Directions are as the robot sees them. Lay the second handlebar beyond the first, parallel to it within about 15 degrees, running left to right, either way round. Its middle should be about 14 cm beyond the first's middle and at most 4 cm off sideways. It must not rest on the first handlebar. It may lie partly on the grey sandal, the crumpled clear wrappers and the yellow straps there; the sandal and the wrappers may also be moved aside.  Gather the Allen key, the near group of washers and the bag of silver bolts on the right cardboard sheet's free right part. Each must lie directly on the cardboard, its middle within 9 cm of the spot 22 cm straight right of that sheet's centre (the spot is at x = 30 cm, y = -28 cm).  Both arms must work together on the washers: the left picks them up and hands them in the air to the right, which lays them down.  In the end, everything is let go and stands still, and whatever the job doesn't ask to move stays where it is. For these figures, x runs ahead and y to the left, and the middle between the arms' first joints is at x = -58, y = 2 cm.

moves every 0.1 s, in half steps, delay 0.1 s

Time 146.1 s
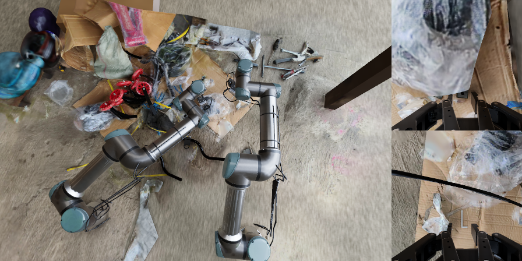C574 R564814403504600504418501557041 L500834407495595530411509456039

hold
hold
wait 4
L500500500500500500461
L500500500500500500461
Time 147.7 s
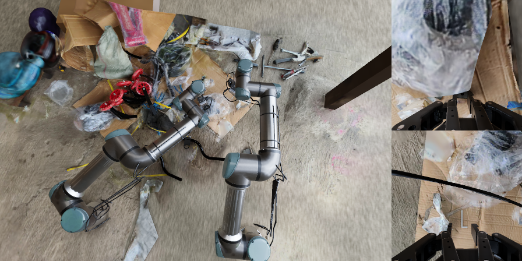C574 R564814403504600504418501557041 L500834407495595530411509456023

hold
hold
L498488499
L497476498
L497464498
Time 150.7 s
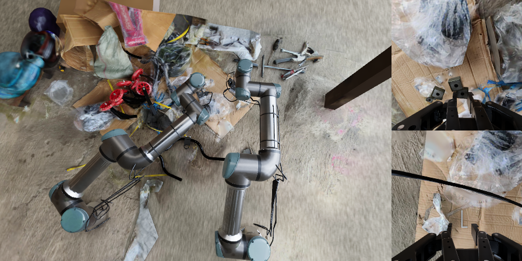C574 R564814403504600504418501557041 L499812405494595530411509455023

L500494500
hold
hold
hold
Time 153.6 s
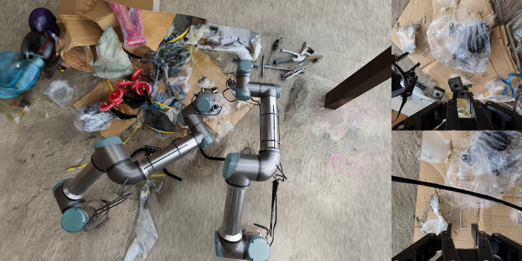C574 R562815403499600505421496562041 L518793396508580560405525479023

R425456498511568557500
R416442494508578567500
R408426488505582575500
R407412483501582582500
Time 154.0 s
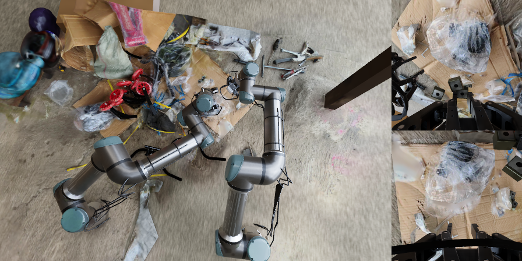C574 R553810402477596513446476581041 L518793396508580560405525479023

R407402476495580583500
R413394470490574583500
R421394466488566580500
R434398465486556571500
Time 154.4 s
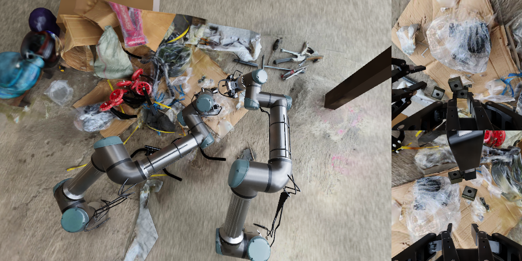C574 R542799400452584523486466593041 L518793396508580560405525479023

R447412467486544561500
R463430473489532546500
R477452481494520530500
R486470488496510517500
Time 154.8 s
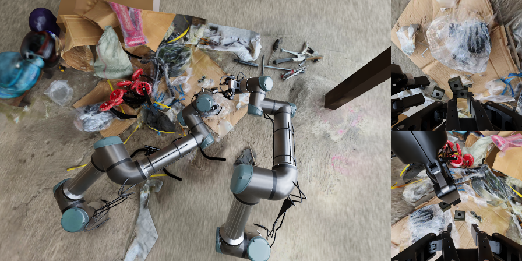C574 R536789396437573529510471595041 L518793396508580560405525479023

R493482495499506509500
R497490498
R498492499
R500494500
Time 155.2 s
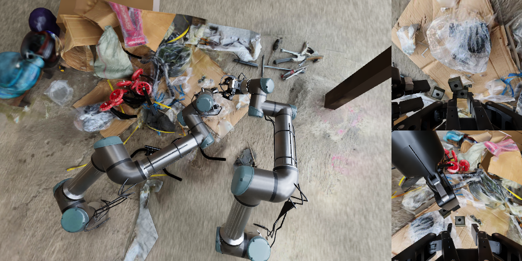C574 R535788395436571530513472595041 L518793396508580560405525479023

R500494500
R500494500
R501494498
R501494498
R501496498
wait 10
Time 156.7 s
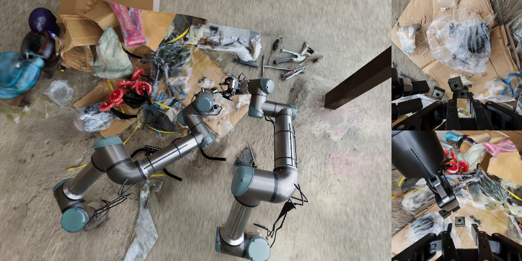C574 R535787395436570530514472595041 L518793396508580560405525479023

R494504501
R492506501
R486508502
R484512501
R483514500
R484518501
R486518500
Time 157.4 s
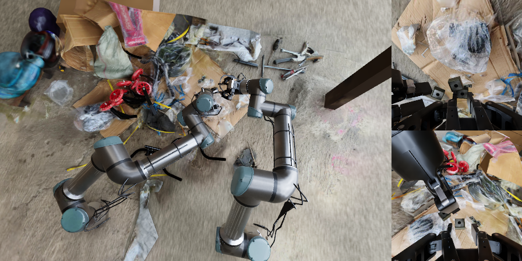C574 R533787395435570531514471595041 L518793396508580560405525479023

R487516501
R490514500
R492514501
R492514501
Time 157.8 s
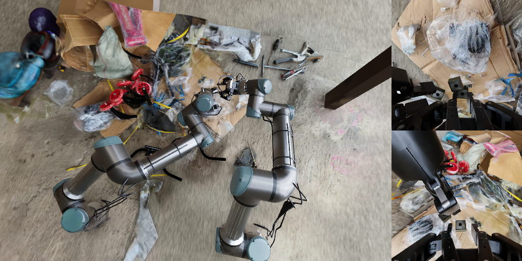C574 R532788396435570531514471595041 L518793396508580560405525479023

R492514501
R492514501
R492514501
R493514503
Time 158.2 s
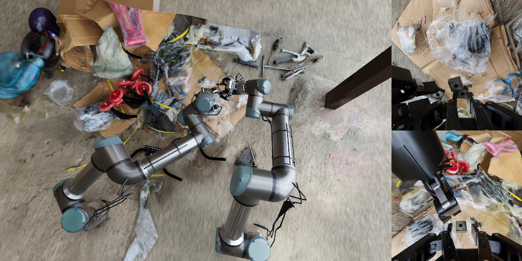C574 R531789396435570531514471595041 L518793396508580560405525479023

R493514503
R493514503
R493514503
R492514504
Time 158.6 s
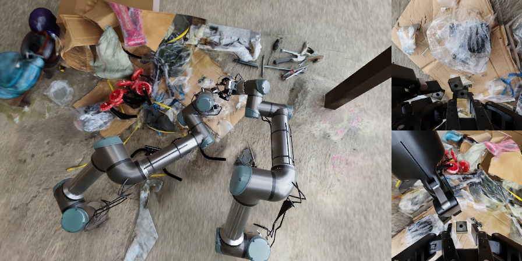C574 R531790396435570530514472595041 L518793396508580560405525479023

R492512504
R492512504
R495510504498500499460
R496508502498500499460
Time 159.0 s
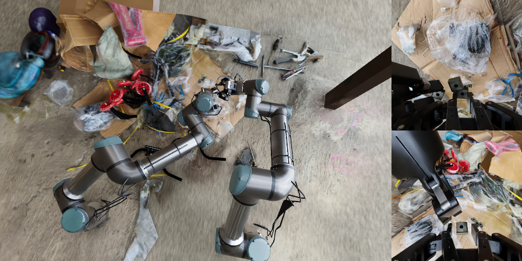C574 R530791396435570530514472595041 L518793396508580560405525479023

R497506500498500499460
R497506500
R497506500500498500467
R497506500500498500477
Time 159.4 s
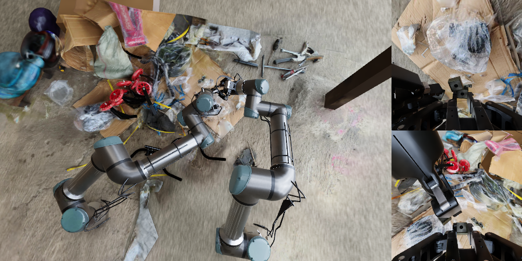C574 R530791396436570530514472595023 L518793396508580560405525479023

R497506500500498500477
R497506500500500500477
R497506500
R497506500
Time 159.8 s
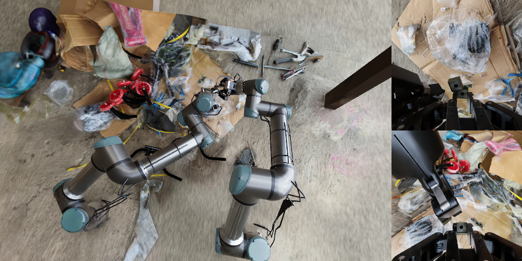C574 R530791396436570530513471595023 L518793396507580560405525479023

R497506500
R498506499
R500506500
R500506500
R500504500
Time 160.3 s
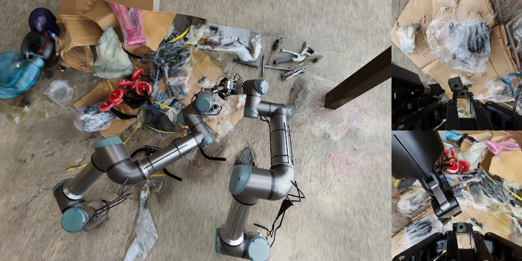C574 R530791397436570530514471595023 L518794396507580560405525479023

R500504500
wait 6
L500498500498500499514
L500498500498500499508
L500498500498500499508
L500498500500500500508
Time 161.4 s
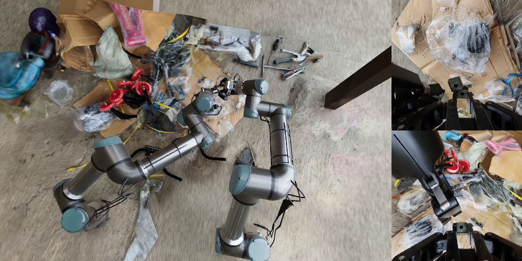C574 R530791396436570530514472595023 L518794396508580559405525479023

L500498500500500500507
hold
hold
hold
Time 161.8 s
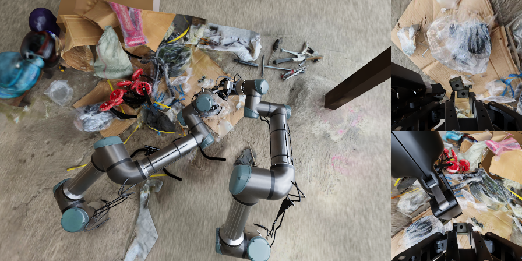C574 R530792396436570530514472595023 L518794396508580559405525479031

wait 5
L497490493
L498480486
L498470479
L497468476
L497466473500500500522
L493464473500500500522
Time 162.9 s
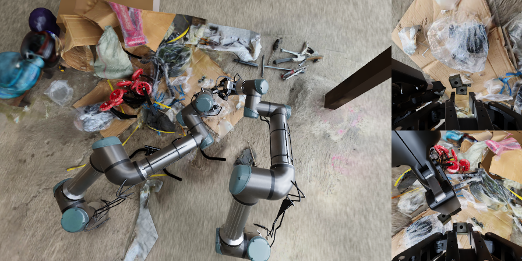C574 R530792396436570530514472595023 L517790394507580559405524479031

L491464471500500500522
L489462470500500500522
L489462470500500500513
L491462471
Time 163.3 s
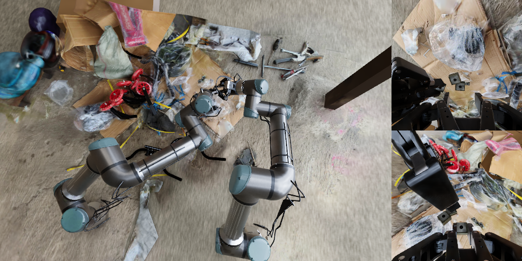C574 R530792396436570530514472595023 L516786390507580560405524479053

L489462470500500500513
L489462470500500500513
L488462469500500500513
L490470476500500500513
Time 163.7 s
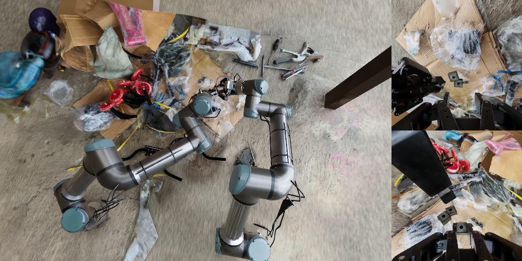C574 R530792397436570530514472595023 L514781387507580560405524479060

L493480483500500500506
L495488489
L499494494
L501498496
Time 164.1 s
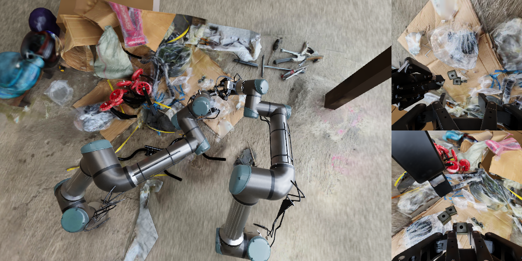C574 R530792397436570530514472595023 L513779385507580560405524479066

L502500497
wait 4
R509508509497504500490
R537530534492516504490
R577562567486532510490
R622596601478550514490
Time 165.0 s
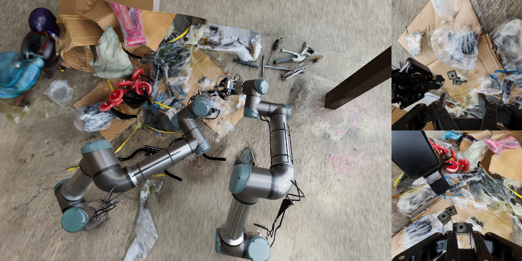C574 R532794398436570531517474595023 L514779385507580560405524479066

R659628625472564519490
R685650634468572524490
R649620604474558519490
R650622592476558520490
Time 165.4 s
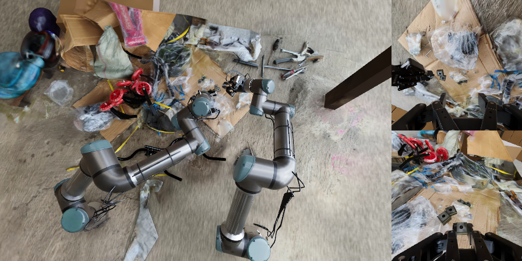C574 R550809413440569539543487589023 L514779385507580560405524479066

R635610576479552519490
R613594558484544516490
R581566541489530512490
R551542524493518507490
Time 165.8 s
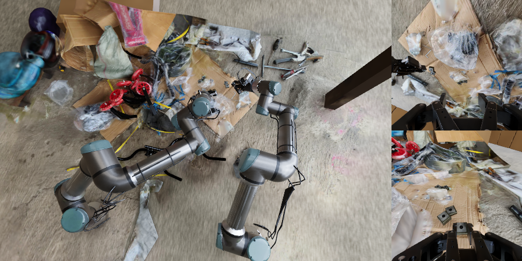C574 R565822421443569545561498579023 L514779385507580560405524479066

R528522513498510503490
R514510508
R507504505
R505500503
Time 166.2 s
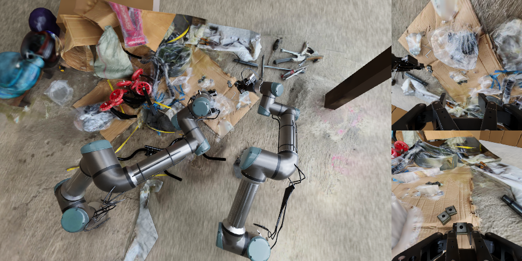C574 R568824423444568547564500577023 L514779385507580560405524479066

hold
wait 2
R502512501
R502524501
R502524501
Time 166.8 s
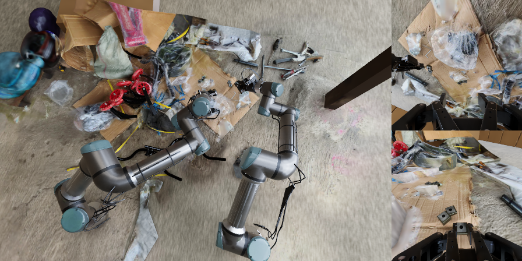C574 R568825423444568547564500577023 L514779385507580560405524479066

R500530500
R500534500
R500532500
R500530500
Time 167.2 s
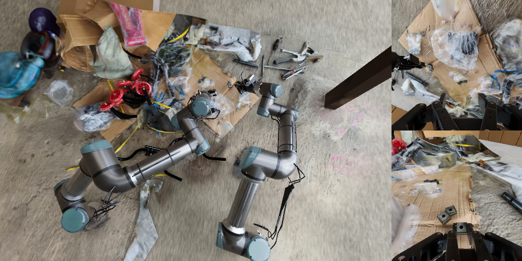C574 R569828423444568547564500577023 L514779385507580560405524479066

R501524498498500499514
R500516497498500499512
R498510499500500500512
R498504499500500500512
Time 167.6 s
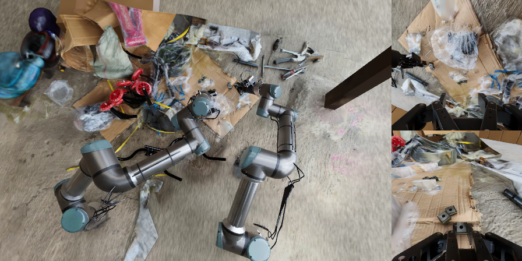C574 R569831423444568547564500577023 L514779385507580560405524479066

R498504499500500500512
hold
hold
hold
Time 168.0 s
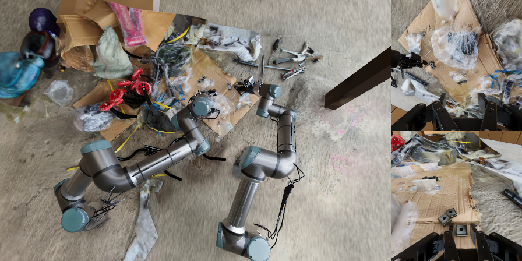C574 R569831423444568547564500577035 L514779385507580560405524479066

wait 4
R500488500
R500476497
R500464497
R500452497
R501450498
R503450495500500500522
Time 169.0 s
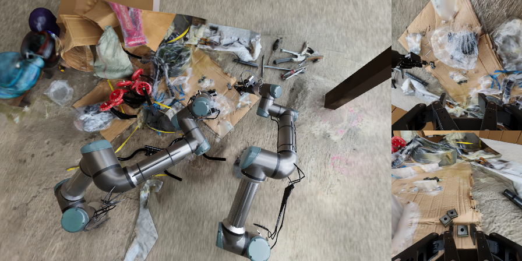C574 R569829423444569547564500577035 L514779385507580560405524479066

R503450492500500500522
R505448489500500500522
R506446487500500500522
R508444486502500501514
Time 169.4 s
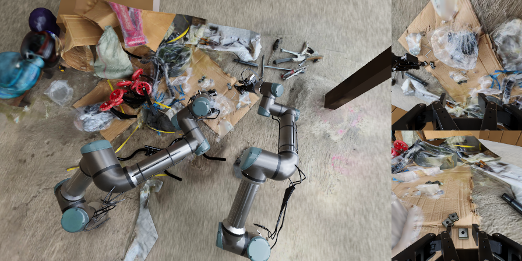C574 R569823422444569546564501577056 L514779385507580560405524479066

R506442485
R506444485
R507444483503500500513
R506446482501500498513
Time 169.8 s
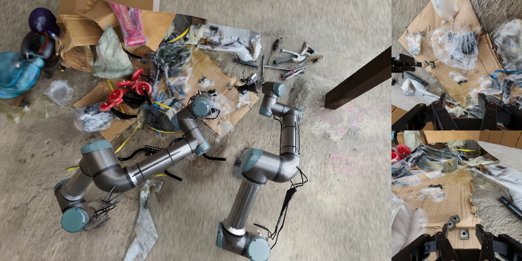C574 R569818420444568546564501577057 L514779385507580560405524479066

R507446480501500498513
R507448480500500500513
R508460486500500500507
R507470490
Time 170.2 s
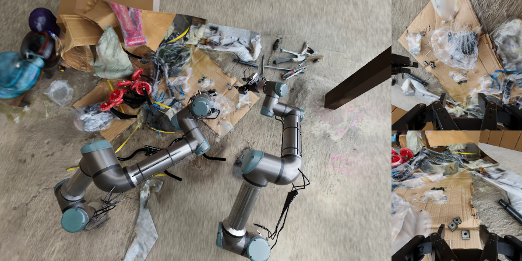C574 R570813417444569546564501577070 L514779385507580560405524479066

R503478495
R502484497
R503488500
R503490500
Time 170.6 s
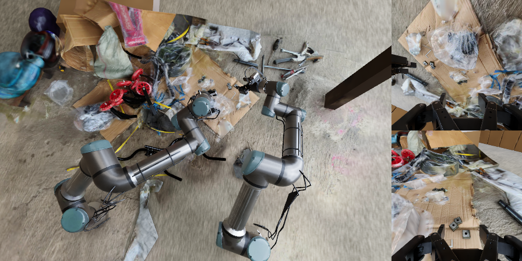C574 R570811417444569546564501577070 L514779385507580560405524479066

R502490501
R502490501
R502490501
R502490501
R502490501
R502490501
R502490501
R502494501
R502496501
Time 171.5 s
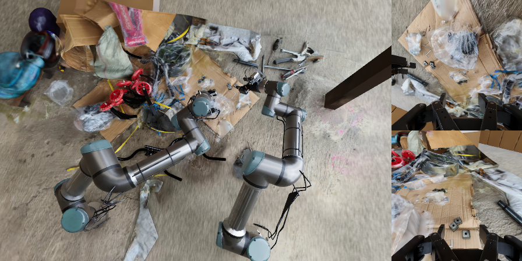C574 R570810417444568546564501577070 L514779385507580560405524479066

hold
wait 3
L496502499498500499500
L484510501495498497500
L466522503491494491500
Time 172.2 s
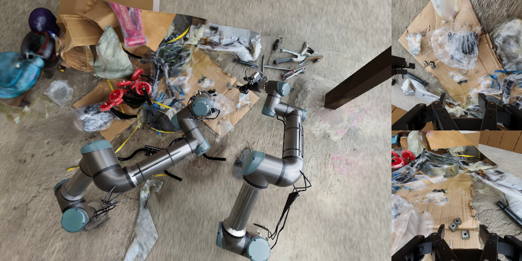C574 R570810417444568547564500577070 L514779385507580559405524479066

L440538504485492487500
L414552503480488481500
L388566499471484475500
L364578491468480470500
